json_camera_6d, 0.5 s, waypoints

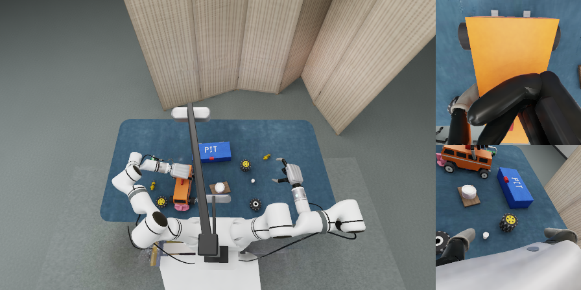R 313 136 1111, -72 -9 69, 25 -96 13, 98, tips -5 66 147, -11 154 152, -14 79 81, -30 80 71, -46 83 61. L -211 203 1253, 0 62 78, 100 4 -4, 78, tips 4 73 140, 17 144 150, 18 80 81, 34 81 71, 54 79 71. Camera 1288, -1 -48 -88
{"right": {"position": [0.313, 0.136, 1.111], "rotation": [-0.650, -0.266, -0.712, 0.248, -0.960, 0.132], "gripper": 0.098, "thumb": [-0.005, 0.066, 0.147], "index": [-0.011, 0.154, 0.152], "middle": [-0.014, 0.079, 0.081], "ring": [-0.030, 0.080, 0.071], "little": [-0.046, 0.083, 0.061]}, "left": {"position": [-0.211, 0.203, 1.253], "rotation": [0.057, -0.781, 0.621, 0.998, 0.041, -0.039], "gripper": 0.078, "thumb": [0.004, 0.073, 0.140], "index": [0.017, 0.144, 0.150], "middle": [0.018, 0.080, 0.081], "ring": [0.034, 0.081, 0.071], "little": [0.054, 0.079, 0.071]}}

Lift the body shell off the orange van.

{"right": {"position": [0.313, 0.136, 1.111], "rotation": [-0.650, -0.266, -0.712, 0.248, -0.960, 0.132], "gripper": 0.098, "thumb": [-0.005, 0.066, 0.147], "index": [-0.011, 0.154, 0.152], "middle": [-0.014, 0.079, 0.081], "ring": [-0.030, 0.080, 0.071], "little": [-0.046, 0.083, 0.061]}, "left": {"position": [-0.212, 0.171, 1.191], "rotation": [0.058, -0.780, 0.623, 0.998, 0.041, -0.041], "gripper": 0.032, "thumb": [0.004, 0.073, 0.140], "index": [0.017, 0.144, 0.150], "middle": [0.018, 0.080, 0.081], "ring": [0.033, 0.081, 0.071], "little": [0.054, 0.079, 0.071]}}
